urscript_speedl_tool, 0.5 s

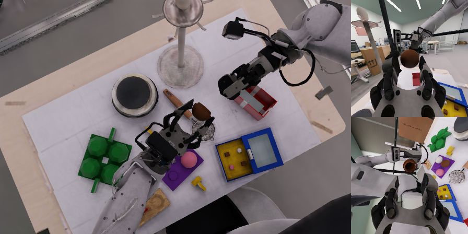R 113 747 192, -80 19 -57, 0 95 32, 61. L 59 763 151, 64 -39 66, 74 10 -66, 48. Camera 1024, 0 98 18, 100 0 0

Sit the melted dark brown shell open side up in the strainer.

speedl(in_tool([0.012, 0.007, 0.027, 0.14, 0.18, 0.21]), a=5) # right
rq_move(124) # right
speedl(in_tool([0.000, 0.000, 0.000, 0.00, 0.00, 0.00]), a=5) # left
rq_move(165) # left
